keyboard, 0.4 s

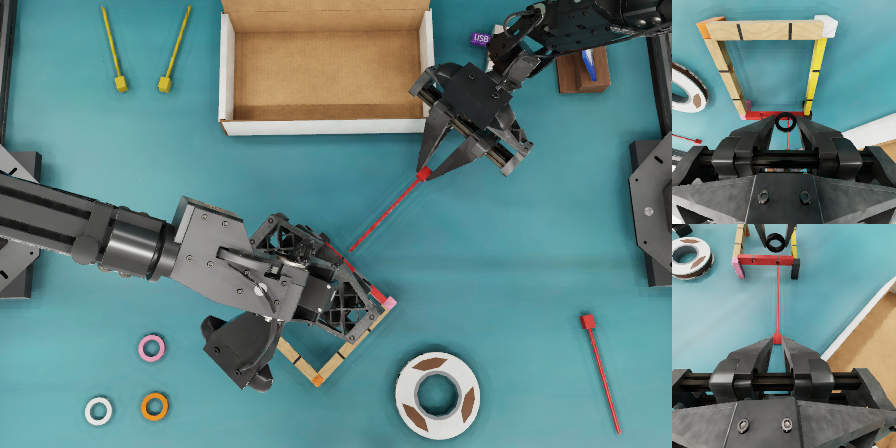R 114 721 226, -53 65 -55, -72 0 69, 11. L -7 700 94, 20 96 19, -72 1 69, 30. Camera 766, 0 98 21, 100 0 0

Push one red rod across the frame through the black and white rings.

R> x11 L> d2 f12 w2 i1 l1 x30
